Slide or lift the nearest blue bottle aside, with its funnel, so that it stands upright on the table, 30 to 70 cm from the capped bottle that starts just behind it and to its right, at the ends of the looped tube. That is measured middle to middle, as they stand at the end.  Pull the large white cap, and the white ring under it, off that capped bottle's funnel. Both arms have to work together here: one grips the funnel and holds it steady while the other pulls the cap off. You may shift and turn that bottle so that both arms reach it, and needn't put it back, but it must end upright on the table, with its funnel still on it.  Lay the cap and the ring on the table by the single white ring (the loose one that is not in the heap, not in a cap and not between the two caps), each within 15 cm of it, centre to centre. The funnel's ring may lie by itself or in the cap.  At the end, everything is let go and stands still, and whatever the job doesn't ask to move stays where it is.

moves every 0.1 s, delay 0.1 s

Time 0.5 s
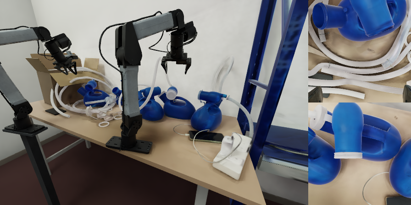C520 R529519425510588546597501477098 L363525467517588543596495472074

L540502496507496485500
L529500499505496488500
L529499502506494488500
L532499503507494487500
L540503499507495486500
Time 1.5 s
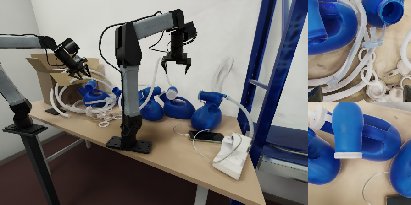C520 R529519425510588546597501477098 L389531461538578550592473472074

L533502505505495488500
L536502505506495487500
L543506504506495486500
L532504503505496489500
L532502505505496488500
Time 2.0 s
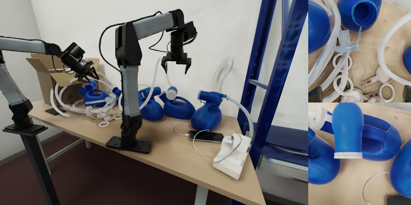C520 R529519425510588546597501477098 L403536459547571553588463470074

L535500505506496486500
L543504504506496485500
L533504503504496488500
L533502503505496487500
L536498503505496486500
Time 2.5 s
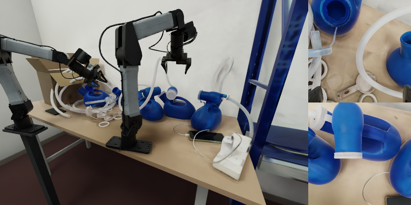C520 R529519425510588546597501477098 L416541458555563555584454469074

L544500502506496485500
L533501501504497488500
L532500503504496487500
L534498504505496486500
L542503504506496485500
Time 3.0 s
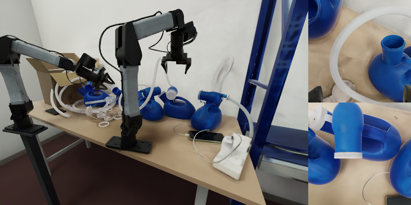C520 R529519425510588546597501477098 L429543457562554558578446468074

L544511506505497485500
L542511512506498483500
L539508517506498481500
L533508521506498482500
L526509523506499484500
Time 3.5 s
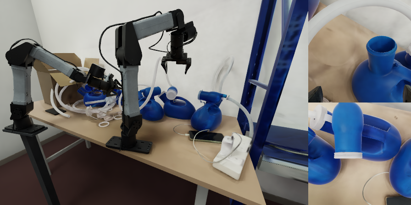C520 R529519425510588546597501477098 L445553458568543560570438465074

L520508524505499486500
L516506522505500488500
L513502516504500491500
L513499511504501493500
L513497509503501494500
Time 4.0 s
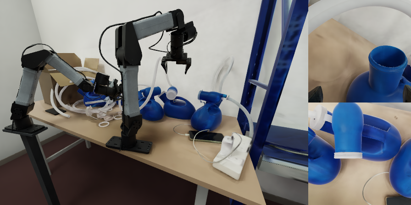C520 R529519425510588546597501477098 L451560464571533562563431464074

L513496509503501495500
L513495510503500495500
L512495511503500496500
L511495511503500496500
L511497510502500496500
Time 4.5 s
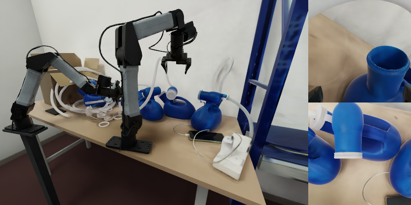C520 R529519425510588546597501477098 L455562465573531561561430463074

L509496509502500497500
L507495508502500497500
L505494507502500497500
L504494507502500497500
L503494507502500498500
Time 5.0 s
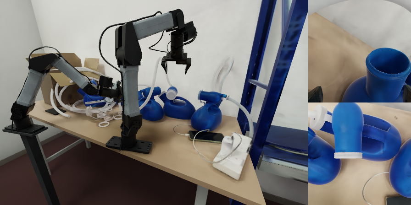C520 R529519425510588546597501477098 L456563466573530561560429463074

L503495507
L503496506
L502497503
hold
hold
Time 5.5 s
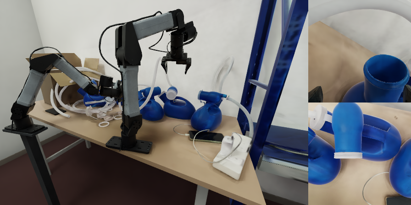C520 R529519425510588546597501477098 L457561468574528562559429462074

hold
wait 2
R501509511498500503500 L512503502
R502518522497500506500 L523506504
R504526532495500508500 L531508505
R505529537495501509500 L531512502
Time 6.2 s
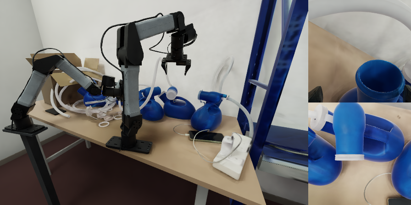C520 R529522428507589545597504478098 L462561470574525562557428461074

R505525534496502508500 L525513499499499503500
R505518529497503506500 L518514498498499504500
R504512524498503504500 L512514495498499504500
R502506517499502503500 L507512495498499504500
R501505514 L505509496498499503500
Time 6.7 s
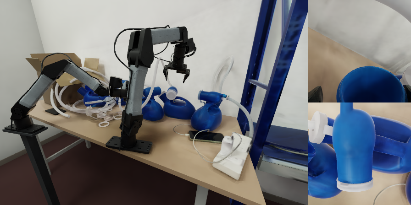C520 R530533440497592539597513477098 L471563472575525562557428460074

R501505513499501503500 L505507496499499503500
R501505513499501503500 L505507496499499502500
R501506513499501503500 L505508496499499502500
R498507510498501503500 L504508495499499503500
R498505510499500503500 L504508495498499503500
